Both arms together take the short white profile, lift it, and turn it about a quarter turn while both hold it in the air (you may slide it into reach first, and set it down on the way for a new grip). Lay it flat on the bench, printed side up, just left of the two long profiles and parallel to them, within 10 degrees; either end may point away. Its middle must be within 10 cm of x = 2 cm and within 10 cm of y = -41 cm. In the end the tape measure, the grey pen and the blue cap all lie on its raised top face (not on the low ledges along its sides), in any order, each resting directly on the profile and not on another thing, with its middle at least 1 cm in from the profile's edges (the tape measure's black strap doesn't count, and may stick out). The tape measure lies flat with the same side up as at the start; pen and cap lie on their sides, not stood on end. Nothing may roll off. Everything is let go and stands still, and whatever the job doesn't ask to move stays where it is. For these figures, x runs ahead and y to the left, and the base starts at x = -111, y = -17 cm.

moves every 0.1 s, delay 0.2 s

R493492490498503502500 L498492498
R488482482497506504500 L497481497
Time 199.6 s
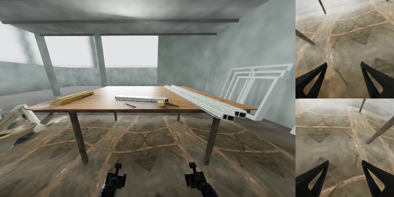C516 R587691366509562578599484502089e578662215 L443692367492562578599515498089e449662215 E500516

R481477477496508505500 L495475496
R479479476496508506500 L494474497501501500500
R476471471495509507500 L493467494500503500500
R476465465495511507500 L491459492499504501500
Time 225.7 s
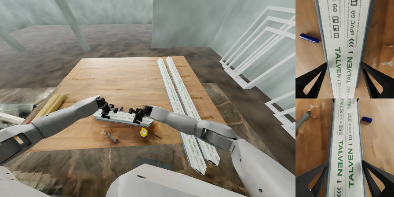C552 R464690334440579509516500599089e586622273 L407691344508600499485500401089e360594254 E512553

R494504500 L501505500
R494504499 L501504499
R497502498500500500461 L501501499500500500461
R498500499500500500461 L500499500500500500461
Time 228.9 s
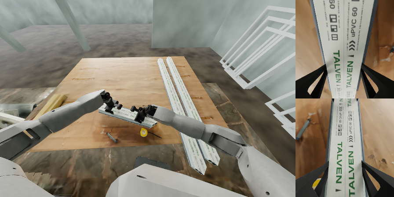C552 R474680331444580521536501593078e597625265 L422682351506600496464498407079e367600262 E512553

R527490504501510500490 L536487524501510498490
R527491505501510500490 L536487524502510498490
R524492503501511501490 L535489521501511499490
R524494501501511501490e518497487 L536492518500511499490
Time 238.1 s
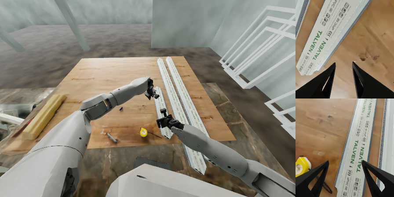C552 R526677325477580556593501537089e623631227 L502677381515599496432507427044e420609306 E512553

R492497488500491499500e512484509 L468500490500481498500
R493498489500492499500e513482512 L468501490500481498500
R494494493501492500500 L469501490499481497500
R494492495501492500500 L469500490499480497500
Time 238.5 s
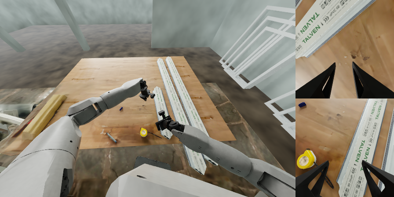C552 R521677319469580552586501550089e627627229 L489676378520598501458510410044e406610298 E512553

R493495492501492500500 L468500490500480498500
R491497488500491500500e509484511 L468501489500481498500
R492497488500491500500e510482514 L468501489499481498500
R494493494501492500500 L467501489499481498500
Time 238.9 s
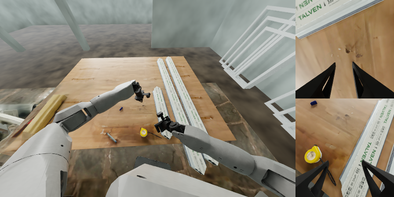C552 R518677315464580548581501559089e629623232 L479676375523597507483511402044e396610290 E512553

R494491497502493500500 L468501489499481498500
R492495492501492500500 L469502488499481498500
R491498487499491500500e505486513 L469503488499481498500
R492498489500491499500e505484515 L469503487499481498500
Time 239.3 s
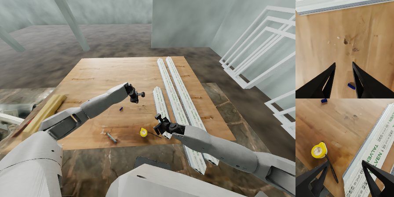C552 R514675312457579544573501568089e632619236 L467675372524596513511510401044e387611281 E512553

R493493495502492500500 L469503487499481498500
R492492496502492500500 L469504486499481498500
R491496491500492500500 L469505485498481498500
R490499488500492500500 L470505485498481498500
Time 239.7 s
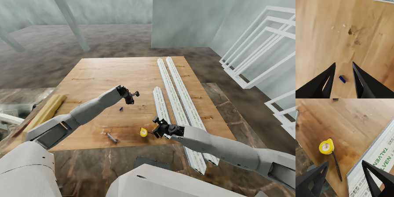C552 R511675308453579539564501576089e633615239 L455675370523595520538510408044e380611272 E512553

R490498489500491500500 L470506485498481498500
R489497489500491500500 L464499489499479498500e464446498
R489496491501491500500 L455490497501475499500e469456491
R488497491501491500500 L451490496501473499500e473466483
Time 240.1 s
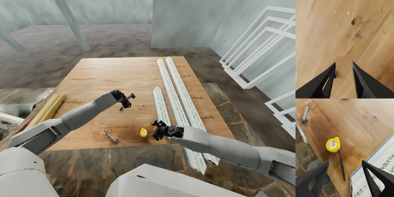C552 R508677303449579533555501584089e633613242 L448679363523595521557504418044e372606266 E512553

R487498490500491500500 L454497489499474499500e477475478
R487499492500492500500 L458506483497476498500e481481478
R487501493501493500500e493504503 L463508484498478498500
R492500497501496500500e494506498 L479506489499489500500
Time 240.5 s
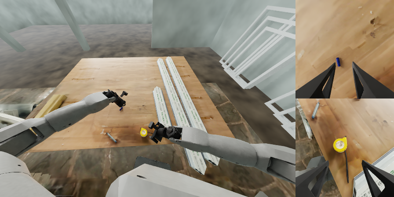C552 R502676298444579526543501590089e632613245 L431676362516594529584503446044e364596261 E512553

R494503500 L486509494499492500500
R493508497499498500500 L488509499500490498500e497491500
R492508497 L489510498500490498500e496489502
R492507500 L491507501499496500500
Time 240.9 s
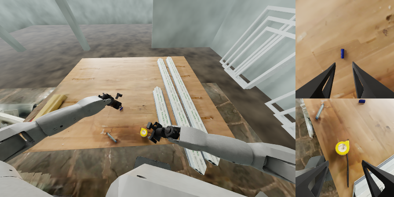C552 R500678298444579525540500592089e630614246 L426681359514594530591500458044e361593257 E512553

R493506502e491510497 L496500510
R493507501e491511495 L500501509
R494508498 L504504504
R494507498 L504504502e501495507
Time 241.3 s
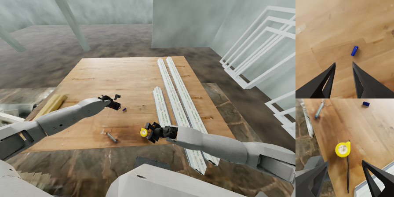C552 R497681300443578525540499592089e627617246 L423683361512594531592501461044e362593258 E512553

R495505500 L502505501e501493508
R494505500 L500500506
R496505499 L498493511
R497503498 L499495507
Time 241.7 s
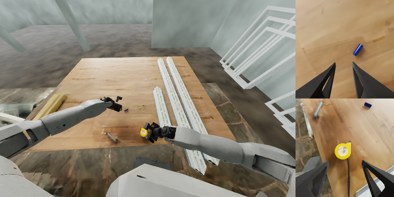C552 R496683300443579525540500592089e626619246 L424687359513595529592500460044e362593260 E512553

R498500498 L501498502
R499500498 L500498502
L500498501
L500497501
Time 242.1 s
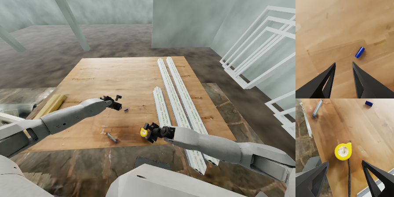C552 R495684300443579525540500592089e625619246 L424686361513594530592500461044e362593260 E512553

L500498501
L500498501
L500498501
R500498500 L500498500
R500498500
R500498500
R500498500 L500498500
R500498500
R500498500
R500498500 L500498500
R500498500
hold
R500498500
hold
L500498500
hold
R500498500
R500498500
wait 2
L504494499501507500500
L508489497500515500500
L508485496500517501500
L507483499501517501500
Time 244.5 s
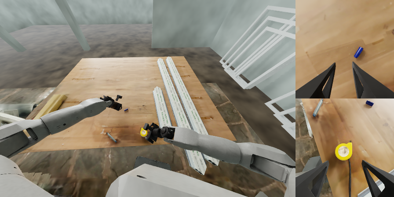C552 R495684300443579524539500592089e625619246 L427685360518594529586499449044e362591261 E512553

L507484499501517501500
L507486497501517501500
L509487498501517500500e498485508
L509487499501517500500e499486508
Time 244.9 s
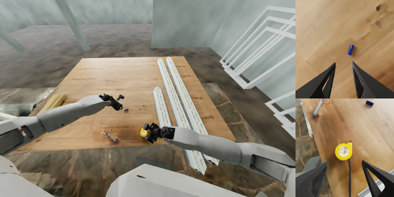C552 R495684300443579524539500592089e625619246 L430681358524594523570500429044e361587263 E512553

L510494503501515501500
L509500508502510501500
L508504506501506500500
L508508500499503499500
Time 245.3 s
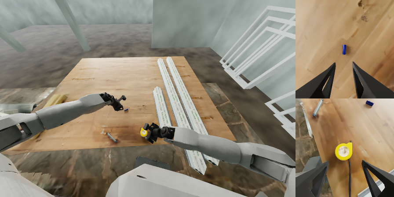C552 R495684300443579524539500592089e625619246 L433679359526594521557502418044e361586265 E512553

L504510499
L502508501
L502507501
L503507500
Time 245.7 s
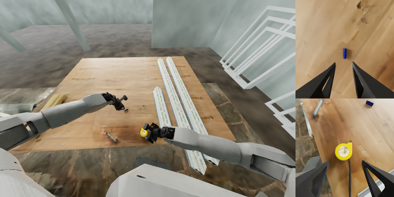C552 R495684300443579524539500592089e625619246 L435683359528594519555501416044e363589267 E512553

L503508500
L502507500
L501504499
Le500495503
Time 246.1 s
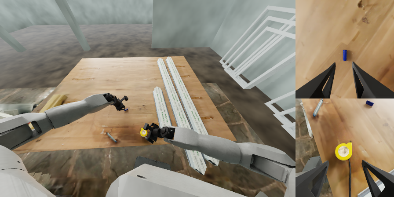C552 R495684300443579524539500592089e625619246 L436685360528594519555500416044e364590267 E512553

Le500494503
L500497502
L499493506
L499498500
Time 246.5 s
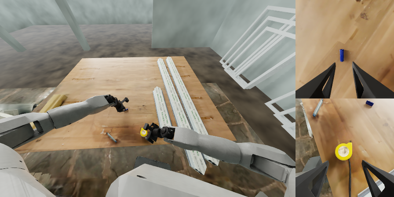C552 R495684300443579524539500592089e625619246 L437687359528594518554500416044e365590268 E512553

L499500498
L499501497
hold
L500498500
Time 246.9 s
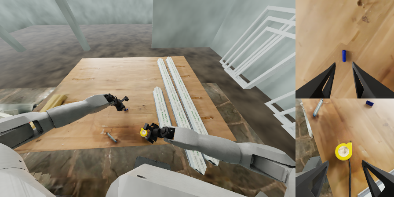C552 R495684300443579524539500592089e625619246 L436686359528594518554500416044e364590268 E512553

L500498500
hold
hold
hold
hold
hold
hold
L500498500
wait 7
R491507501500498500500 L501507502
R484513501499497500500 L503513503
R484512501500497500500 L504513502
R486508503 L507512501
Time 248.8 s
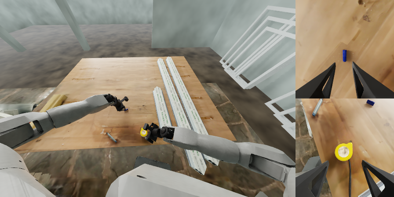C552 R493687300444579523538501593089e623620247 L435688360527594519555501417044e365591269 E512553

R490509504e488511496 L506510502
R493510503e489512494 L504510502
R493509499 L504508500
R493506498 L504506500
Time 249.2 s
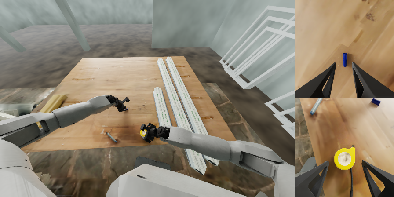C552 R489691301443579523537499593089e618624249 L438693361528594519555500417044e367594270 E512553

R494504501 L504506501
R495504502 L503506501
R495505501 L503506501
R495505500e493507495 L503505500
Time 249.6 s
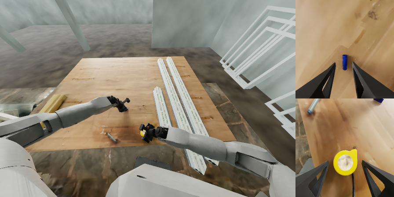C552 R487693302443579523537500593089e616626248 L438695361528594519555500417044e368595270 E512553

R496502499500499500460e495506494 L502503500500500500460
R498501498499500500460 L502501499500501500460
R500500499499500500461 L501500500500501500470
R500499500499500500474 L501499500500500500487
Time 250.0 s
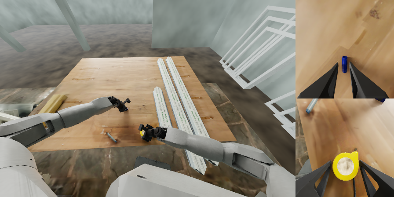C552 R485695302442579522536500593062e614628247 L439697361528594519555500416014e369596271 E512553

R500499500500500500474 L501500499500500501487
R501499501500500500474 L501500499500500501487
R500499500
hold
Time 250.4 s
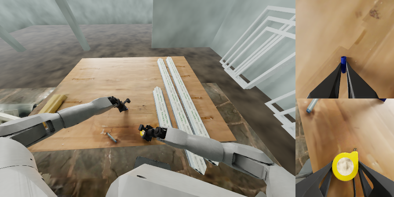C552 R485695302442579522536500593062e614628247 L439697361528594519555500416014e369596271 E512553

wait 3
R500489500 L501489500
R501479500 L501479500
R502473501 L503468501
R499469502 L501460504
R503471504501502500490 L511462509
R507471506501503500490 L521470510
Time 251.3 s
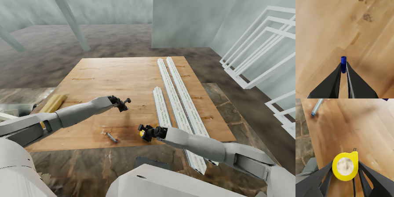C552 R485689300443579520536502593062e615627247 L441689361527595518554501416014e368594271 E512553

R512473507502505500490 L531480509
R516478505501506500490 L538484508
R520483505501508500490e517486497 L539487509
R521487503500508501490e518485497 L538488510
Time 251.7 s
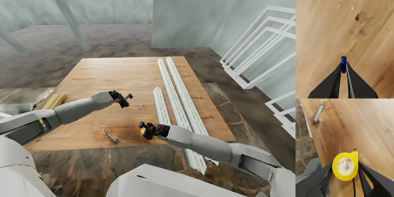C552 R489680304445580526542500591062e618626245 L450681364526595519555501416014e370594274 E512553

R521489503500508501490 L538488512e518504521
R522484511502509501490 L538489512e519502522
R522487509502509500490e515489493 L537488514
R521491502500509500490e516487494 L537487515
